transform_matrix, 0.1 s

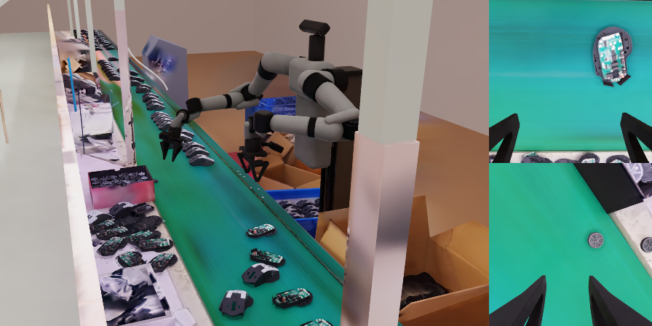R 505 -308 103, 31 23 -92, 79 -60 11, 37. L 314 191 186, 2 1 -100, -2 100 1, 89. Camera 916 1763 842, -32 -88 -34, -94 34 0
right matrix: 0.526 0.792 0.308 0.505 0.766 -0.600 0.234 -0.308 0.370 0.113 -0.922 0.103; gripper: 0.037
left matrix: -1.000 -0.024 0.018 0.314 -0.024 1.000 0.012 0.191 -0.018 0.012 -1.000 0.186; gripper: 0.089

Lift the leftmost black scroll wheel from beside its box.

right matrix: 0.605 0.719 0.342 0.517 0.696 -0.686 0.213 -0.309 0.388 0.109 -0.915 0.095
